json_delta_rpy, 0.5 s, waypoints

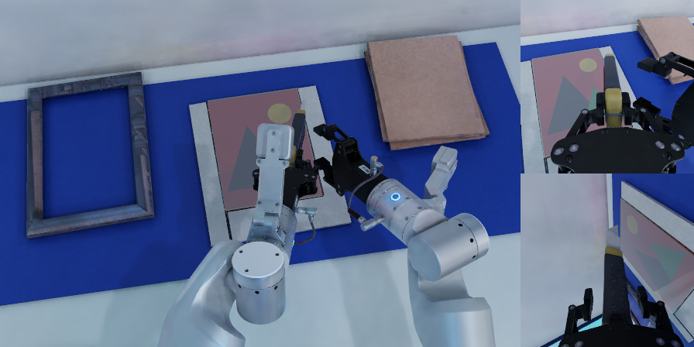R 575 -59 133, 80 45 -40, -43 -2 -90, 53. L 560 -7 139, 87 -25 -43, -22 -97 13, 19. Camera 88 77 1013, 46 -4 -89, -8 -100 0

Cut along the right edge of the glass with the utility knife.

{"right": {"position": {"x": 34.0, "y": 26.1, "z": -18.8}, "rotation": {"roll": 0.3, "pitch": 0.6, "yaw": 1.2}, "grip": 0.77}, "left": {"position": {"x": 0.1, "y": -0.1, "z": -0.2}, "grip": 0.00}}
